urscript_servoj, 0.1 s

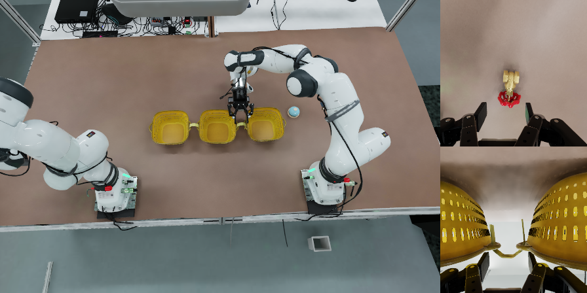R joints 25 59 12 -77 29 69 31, 273 -127 100, -97 -2 -23, 2 -100 0, 60. L joints 52 -11 17 -162 -22 134 -34, 155 777 102, 21 -35 -91, 86 51 0, 60. Camera -303 -4 1197, 37 -1 -93, -3 -100 -1
servoj([0.4410, 1.0311, 0.2168, -1.3399, 0.5079, 1.2090, 0.5349]) # right
rq_move(83) # right
servoj([0.9070, -0.1961, 0.2975, -2.8284, -0.3870, 2.3390, -0.5909]) # left
rq_move(80) # left

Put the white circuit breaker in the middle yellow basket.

servoj([0.4183, 1.0269, 0.2179, -1.2533, 0.5118, 1.1211, 0.5731]) # right
rq_move(82) # right
rq_move(82) # left
